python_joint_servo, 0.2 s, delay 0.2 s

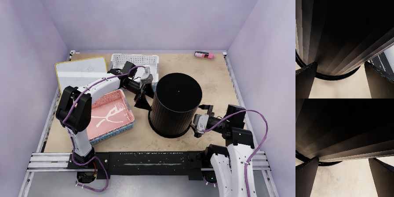R joints -11 31 31 -51 -57 -85, 182 -213 156, 51 75 -42, 79 -22 57, 93. L joints -30 108 80 -37 73 44, 254 -17 155, -38 -89 -26, -89 28 36, 89. Camera -110 11 857, 48 -1 -87, 0 -100 0
right.servo_j([-0.196, 0.538, 0.540, -0.883, -1.002, -1.481])
right.gripper.move(0.093)
left.servo_j([-0.517, 1.886, 1.388, -0.652, 1.280, 0.765])
left.gripper.move(0.089)

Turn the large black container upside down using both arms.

right.servo_j([-0.155, 0.458, 0.415, -0.714, -1.106, -1.438])
right.gripper.move(0.087)
left.servo_j([-0.588, 1.973, 1.433, -0.616, 1.347, 0.850])
left.gripper.move(0.088)
